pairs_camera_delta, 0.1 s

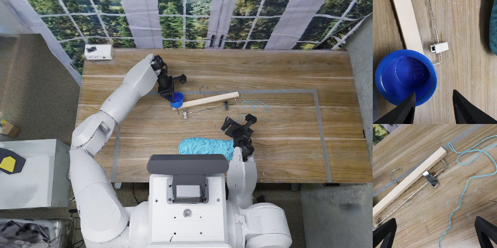R 227 -5 1308, -2 -55 84, 85 43 31, 89. L -71 -130 1375, 33 66 68, -1 72 -69, 43. Camera 1371, 1 -30 -95

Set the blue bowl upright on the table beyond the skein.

R: grip=-1 | L: position x=+4 y=+3 z=+5 rotation rx=+0.6 ry=+0.3 rz=-0.2 grip=+1
